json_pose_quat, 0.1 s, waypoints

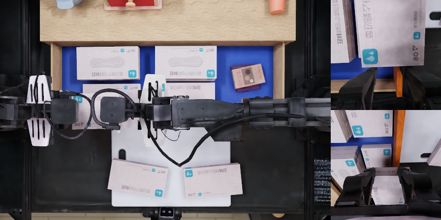R 0 58 148, 1 36 -93, -100 3 0, 34. L -3 247 135, 0 -33 -94, -100 -3 1, 34. Camera 1 -3 755, -1 1 -100, 0 -100 -1
{"right": {"position": [0.000, 0.058, 0.148], "rotation": [0.132, -0.685, 0.705, 0.128], "gripper": 0.034}, "left": {"position": [-0.003, 0.247, 0.135], "rotation": [0.120, 0.707, -0.687, 0.117], "gripper": 0.034}}

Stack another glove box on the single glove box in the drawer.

{"right": {"position": [0.014, 0.073, 0.145], "rotation": [0.137, -0.684, 0.702, 0.141]}, "left": {"position": [0.010, 0.243, 0.139], "rotation": [0.130, 0.695, -0.695, 0.131]}}
